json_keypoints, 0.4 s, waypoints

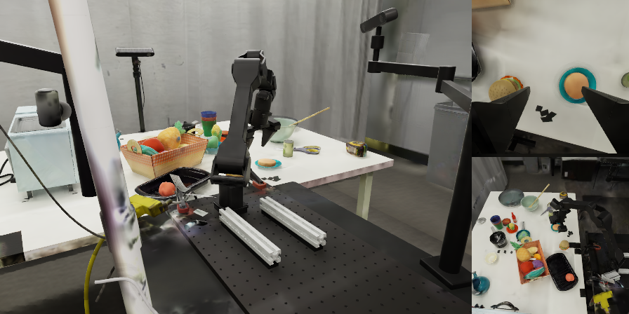R 351 -295 89, 18 7 -98, 27 -96 -2, 85. Camera -684 375 477, 82 -47 -33, -50 -87 -1
{"arm": {"points": [328.8, -303.1, 207.1, 336.6, -244.6, 90.3, 364.4, -345.5, 88.5]}}

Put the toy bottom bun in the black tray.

{"arm": {"points": [331.9, -363.2, 197.6, 339.3, -304.2, 80.7, 369.5, -405.8, 79.3]}}
